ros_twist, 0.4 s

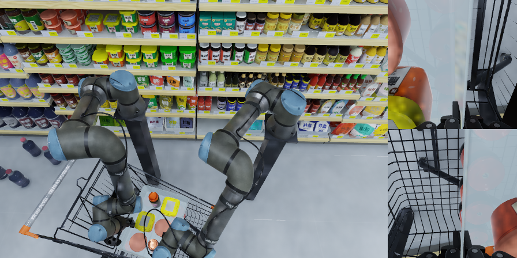R -535 55 522, 46 -6 -89, 15 99 1, 5. L -497 324 514, 45 -15 -88, 14 98 -10, 4. Camera -821 -81 1951, 56 9 -83, 16 -99 0

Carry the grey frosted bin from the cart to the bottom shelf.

right_twist: {linear: {x: -0.001, y: 0.000, z: 0.009}, angular: {x: 0.00, y: 0.00, z: 0.00}}
right_gripper: {position: 0.000}
left_twist: {linear: {x: 0.001, y: 0.001, z: 0.010}, angular: {x: 0.00, y: 0.00, z: 0.00}}
left_gripper: {position: 0.000}
